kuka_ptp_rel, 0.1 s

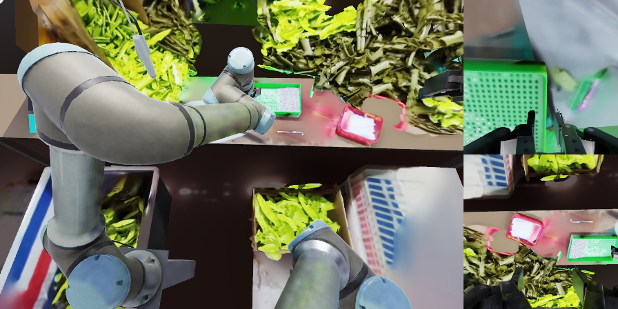R joints 44 -127 110 -96 -70 -40, 380 -371 433, 50 -1 -86, 1 100 0, 60. L joints 53 -52 93 -149 -80 -37, 693 6 30, 34 -4 -94, -2 100 -5, 25. Camera 70 -2 763, 43 5 -90, 7 -100 -3

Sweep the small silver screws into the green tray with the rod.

R: GRIP(59.8)
L: PTP_REL {A1 0.01, A2 -0.59, A3 -0.20, A4 0.85, A5 -0.01, A6 0.01}
L: GRIP(60.1)
